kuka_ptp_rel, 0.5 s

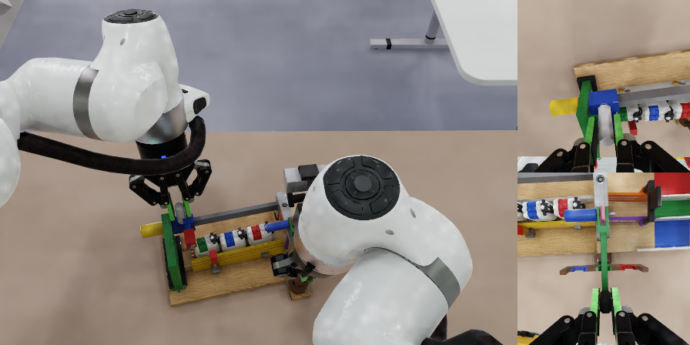R joints 11 -18 39 -138 2 136 40, 344 -37 134, 24 4 -97, 19 -98 1, 17. L joints -29 3 6 -115 -8 109 -28, 472 176 120, -19 -8 -98, 21 -98 4, 23. Camera -13 47 836, 62 -1 -79, -2 -100 0

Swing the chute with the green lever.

R: PTP_REL {A1 -0.32, A2 4.04, A3 -2.85, A4 7.40, A5 3.37, A6 -10.34, A7 -7.24}
R: GRIP(0.0)
L: GRIP(23.3)
